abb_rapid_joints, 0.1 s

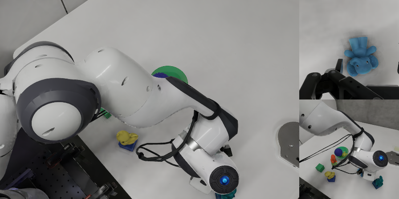R joints 13 51 -43 -114 86 131 32, 544 -247 98, 30 22 -93, 85 -51 15, 88. Camera 280 -245 1082, 24 26 -94, 72 -69 0
MoveAbsJ [13.4,50.6,-43.3,-114.4,85.6,131.2,31.9], vmax, fine, tool0;
g_MoveTo 87.6;

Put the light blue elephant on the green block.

MoveAbsJ [12.8,52.2,-42.2,-113.8,86.0,131.4,31.8], vmax, fine, tool0;
